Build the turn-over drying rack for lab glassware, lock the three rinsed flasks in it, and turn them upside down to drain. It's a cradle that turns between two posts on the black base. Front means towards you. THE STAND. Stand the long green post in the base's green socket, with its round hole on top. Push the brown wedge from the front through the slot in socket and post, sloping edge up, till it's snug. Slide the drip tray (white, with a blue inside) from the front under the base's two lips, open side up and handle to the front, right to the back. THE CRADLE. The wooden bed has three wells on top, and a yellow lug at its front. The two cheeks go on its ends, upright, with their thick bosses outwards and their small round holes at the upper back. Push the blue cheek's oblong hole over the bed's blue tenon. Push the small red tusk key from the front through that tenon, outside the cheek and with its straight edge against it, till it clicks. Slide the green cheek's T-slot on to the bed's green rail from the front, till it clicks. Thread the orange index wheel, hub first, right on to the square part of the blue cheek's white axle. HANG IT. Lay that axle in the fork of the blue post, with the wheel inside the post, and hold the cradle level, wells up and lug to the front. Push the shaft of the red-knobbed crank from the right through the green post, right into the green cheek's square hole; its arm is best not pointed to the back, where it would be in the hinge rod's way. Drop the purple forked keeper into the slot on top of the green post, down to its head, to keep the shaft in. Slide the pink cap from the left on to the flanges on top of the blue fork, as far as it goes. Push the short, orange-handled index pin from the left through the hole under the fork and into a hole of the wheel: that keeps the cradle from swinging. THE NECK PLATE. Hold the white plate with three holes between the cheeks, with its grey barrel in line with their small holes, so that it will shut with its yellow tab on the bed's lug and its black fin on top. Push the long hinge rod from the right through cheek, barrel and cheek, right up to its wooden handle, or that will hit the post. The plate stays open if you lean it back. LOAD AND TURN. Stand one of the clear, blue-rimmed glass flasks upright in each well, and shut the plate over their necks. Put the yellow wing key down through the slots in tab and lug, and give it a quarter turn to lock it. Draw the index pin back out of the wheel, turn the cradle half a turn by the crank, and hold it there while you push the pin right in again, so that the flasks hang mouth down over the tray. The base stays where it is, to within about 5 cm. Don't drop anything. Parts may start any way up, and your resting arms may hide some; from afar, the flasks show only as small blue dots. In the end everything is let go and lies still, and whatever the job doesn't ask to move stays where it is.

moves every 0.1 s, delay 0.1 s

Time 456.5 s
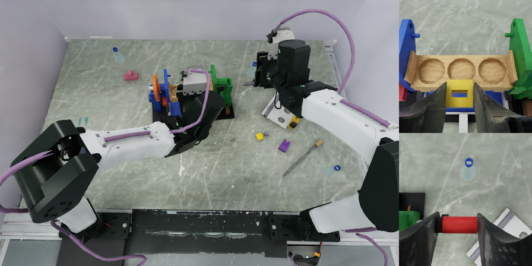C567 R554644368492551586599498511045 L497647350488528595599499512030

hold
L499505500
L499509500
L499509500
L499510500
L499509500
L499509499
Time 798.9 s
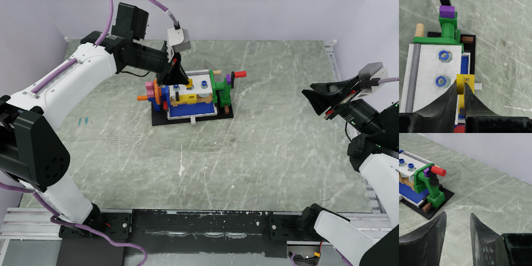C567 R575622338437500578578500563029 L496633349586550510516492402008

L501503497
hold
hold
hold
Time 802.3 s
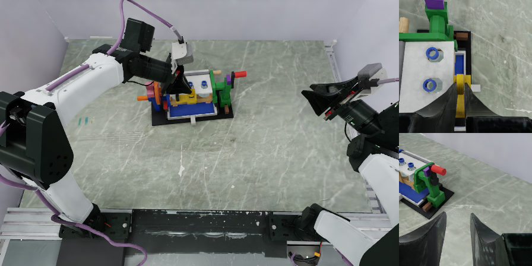C567 R575623338437501578578500563029 L497642347587549506512491401008

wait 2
L500504501
L500507500
L500509500
L500510500
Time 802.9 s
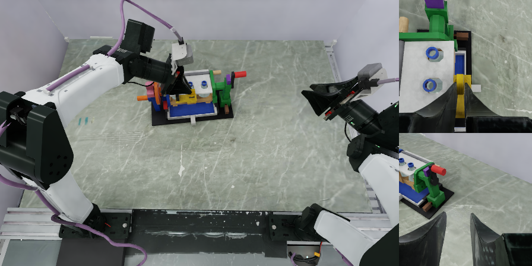C567 R575623338437501578578500563029 L497643347587549506512491401008

L500511500
L500511500
L500509500
L500507501
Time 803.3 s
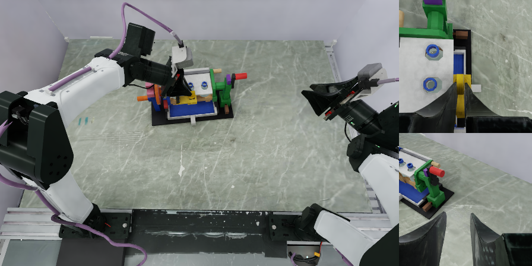C567 R575623338437501578578500563029 L497645347587548506511492401008

L500504501
L500503501
L499503501
L499503501
L499503501
L499503501
L499503500
L499503501
L499502501
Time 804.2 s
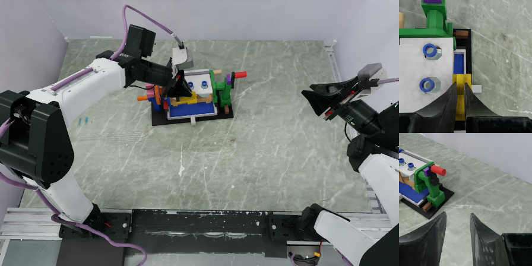C567 R575623338437501578578500563029 L497646347587548506511492401008

L499502501
L499502501
L499502501
L499502501
L499502501
L499502501
L499502501
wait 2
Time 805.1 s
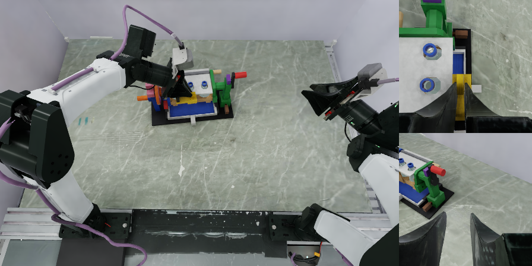C567 R575623338437501578578500563029 L497646347587548506511491401008

hold
hold
L499496501502494500493
L498491502503489501493
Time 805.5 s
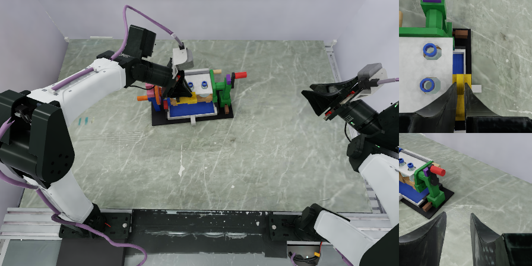C567 R575623338437501578578500563029 L498646347587548506511491401008

L498491502504483501493
L498490503504478501493
L497489503503475500493
L497489504503474500493
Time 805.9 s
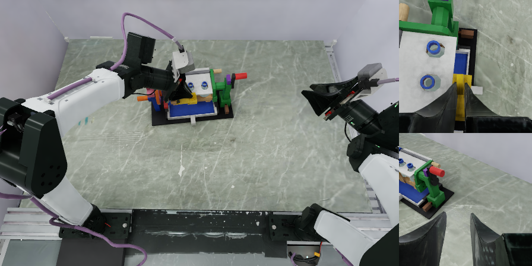C567 R575623338437501578578500563029 L498647346585549518523495403008

L497488504502473499493
L496488504502473499493
L496488504502473498493
L495488504502472498493
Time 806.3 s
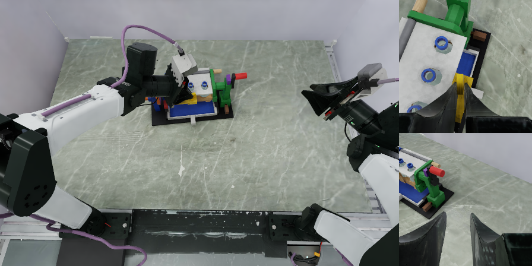C567 R575623338437501578578500563029 L498647346579549537543498410008

L495488504502472498493
L494487505501472497494
L493487505501472496494
L493487504501472496494
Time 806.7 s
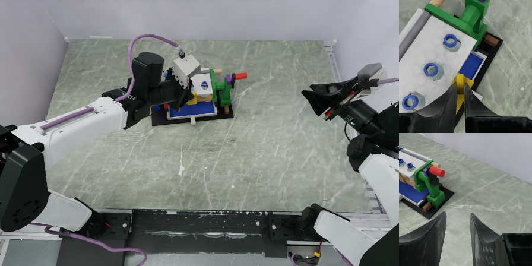C567 R575623338437501578578500563029 L498647346568550554562500422008

L492487504501472496493
L491487504501471496493
L492485506501471496493
L493484507501471496493
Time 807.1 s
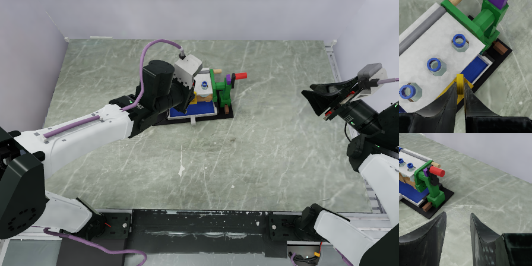C567 R575623338437501578578500563029 L499647347554550568578499438008

L492485507501471496493
L492486507501472497494
L492487507501472497494
L493489506501472497493
